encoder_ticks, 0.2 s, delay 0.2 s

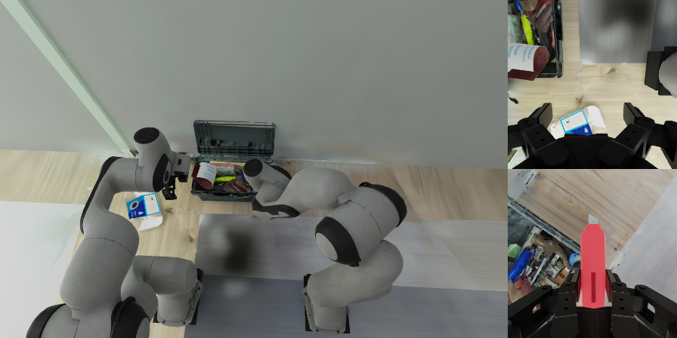R joints 12 6 23 -143 -30 145 70, 396 -51 207, 15 -19 -97, -81 -58 -2, 28. L joints 0 -41 1 -155 0 112 45, 320 303 396, -3 0 -100, -100 0 3, 85. Camera -99 -18 1357, 47 3 -88, 5 -100 -1
2189,2117,2313,423,1705,3702,2849,28,2049,1582,2055,288,2051,3323,2561,85

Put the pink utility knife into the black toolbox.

2185,2241,2308,574,1692,3684,2724,0,2049,1582,2055,288,2051,3323,2561,85
